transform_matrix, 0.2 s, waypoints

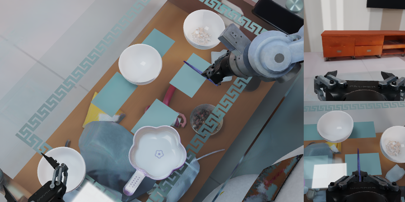R 360 -285 85, 45 -2 -89, -4 -100 0, 6. L 538 194 170, 95 -17 -27, -18 -98 2, 103. Camera 164 211 1128, 23 -31 -92, -80 -60 0
right matrix: 0.891 -0.045 0.452 0.360 -0.041 -0.999 -0.018 -0.285 0.452 -0.003 -0.892 0.085; gripper: 0.006
left matrix: 0.266 -0.175 0.948 0.538 -0.031 -0.984 -0.173 0.194 0.963 0.017 -0.267 0.170; gripper: 0.103

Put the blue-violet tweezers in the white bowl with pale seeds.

right matrix: 0.891 -0.044 0.452 0.360 -0.041 -0.999 -0.018 -0.285 0.452 -0.002 -0.892 0.085; gripper: 0.000
